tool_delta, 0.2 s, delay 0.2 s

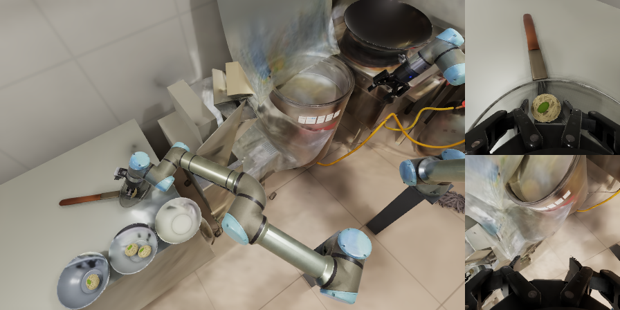R 573 837 843, -50 86 5, 85 50 -16, 88. L -605 1084 540, -51 86 0, 9 5 99, 66. Camera 1122, -7 83 55, 100 9 0

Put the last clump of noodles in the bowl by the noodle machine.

R500500500500500500500 L497499514500500500499
